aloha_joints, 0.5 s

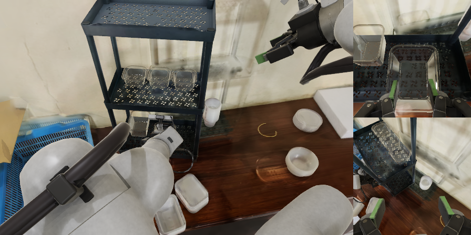R joints 23 -54 -33 -139 6 122 -48, 421 -348 521, 52 48 -71, 67 -74 0, 90. L joints 77 -32 -130 -149 -25 205 -24, 451 -53 132, 71 -17 -69, -23 -97 1, 53. Camera -117 -2 925, 64 -12 -76, -18 -98 0
[1.347, -0.564, -2.267, -2.595, -0.434, 3.582, -0.418, 0.59, 0.405, -0.942, -0.577, -2.422, 0.112, 2.138, -0.831, 0.99]

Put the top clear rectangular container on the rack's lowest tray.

[1.492, -0.576, -2.348, -2.496, -0.352, 3.462, -0.443, 1.00, 0.405, -0.942, -0.577, -2.422, 0.112, 2.138, -0.831, 1.00]
